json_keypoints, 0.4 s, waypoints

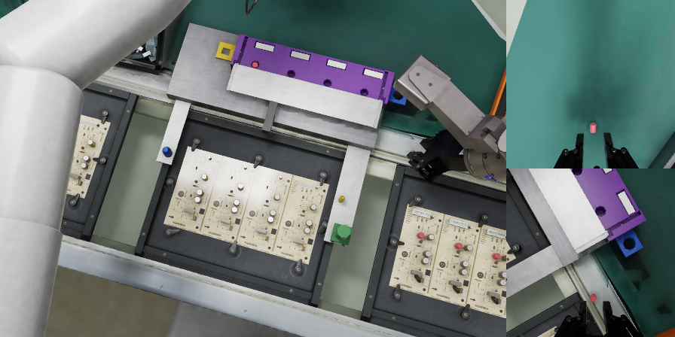R 399 -116 39, 17 31 -94, 87 -49 0, 19. L 614 123 46, 15 -12 -98, -87 -48 -8, 24. Camera 141 45 854, 20 8 -98, 27 -96 -2
{"right": {"points": [378.2, -152.6, 151.4, 381.6, -106.1, 39.1, 415.8, -125.5, 39.0]}, "left": {"points": [595.9, 137.4, 163.7, 594.6, 112.6, 44.3, 633.0, 133.8, 47.6]}}

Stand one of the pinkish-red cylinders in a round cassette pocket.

{"right": {"points": [378.6, -152.7, 151.8, 381.7, -105.8, 39.6, 416.4, -125.6, 39.4]}, "left": {"points": [596.7, 133.3, 152.8, 596.6, 110.8, 32.9, 634.7, 131.4, 36.9]}}
